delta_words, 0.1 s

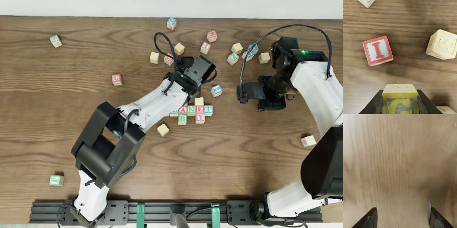R 299 678 272, 0 100 0, -1 0 100, 45. L 56 719 351, 2 87 50, 100 -3 1, 29. Camera 787, 2 95 32, 100 -2 0

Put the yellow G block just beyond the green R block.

R right 0 tipaway 0 open 1 L right 2 down 20 near 3 tipnear 2 close 10
